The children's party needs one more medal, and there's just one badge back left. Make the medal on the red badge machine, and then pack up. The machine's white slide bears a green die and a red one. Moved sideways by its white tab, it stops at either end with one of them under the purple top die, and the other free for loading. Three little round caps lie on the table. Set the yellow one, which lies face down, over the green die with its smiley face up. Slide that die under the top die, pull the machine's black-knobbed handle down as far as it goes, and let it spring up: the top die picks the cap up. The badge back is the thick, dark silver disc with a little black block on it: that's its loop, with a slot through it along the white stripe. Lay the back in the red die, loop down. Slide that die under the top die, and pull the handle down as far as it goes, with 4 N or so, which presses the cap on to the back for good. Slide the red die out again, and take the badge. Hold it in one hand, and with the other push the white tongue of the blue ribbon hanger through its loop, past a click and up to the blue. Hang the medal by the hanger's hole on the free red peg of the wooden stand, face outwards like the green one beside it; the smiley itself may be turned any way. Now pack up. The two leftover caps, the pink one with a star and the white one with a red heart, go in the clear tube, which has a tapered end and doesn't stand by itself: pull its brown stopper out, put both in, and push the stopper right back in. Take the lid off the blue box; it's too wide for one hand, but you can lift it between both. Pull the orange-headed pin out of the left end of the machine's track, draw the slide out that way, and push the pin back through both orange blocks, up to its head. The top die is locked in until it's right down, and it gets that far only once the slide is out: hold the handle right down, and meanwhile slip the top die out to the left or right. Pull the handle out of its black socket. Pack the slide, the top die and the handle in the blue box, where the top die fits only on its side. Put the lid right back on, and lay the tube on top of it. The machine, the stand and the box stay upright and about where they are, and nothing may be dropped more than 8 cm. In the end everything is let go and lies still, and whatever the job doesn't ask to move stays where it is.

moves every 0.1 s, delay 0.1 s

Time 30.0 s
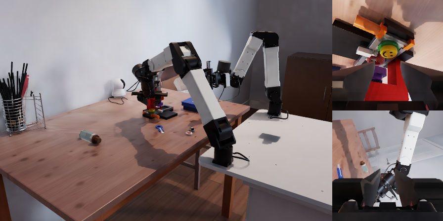C519 R535572565426490434510596474026 L482606584507582556401499514038

R495504501492505490500 L495477478503499499500
R495504502491505489500 L494471475504499500500
R496503502494504493500 L495479485503500501500
R496503501494504493500 L495486482503500501500
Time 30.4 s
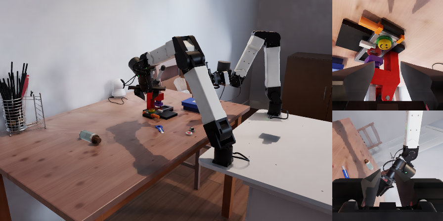C519 R533574566422493438518592466026 L479598576506581559401499512038

R496503500493504492500 L495489474504499500500
R496504501492505490500 L492483469506498501500
R497503501495504493500 L491486481505499502500
R497503501494504493500 L492488482504500502500
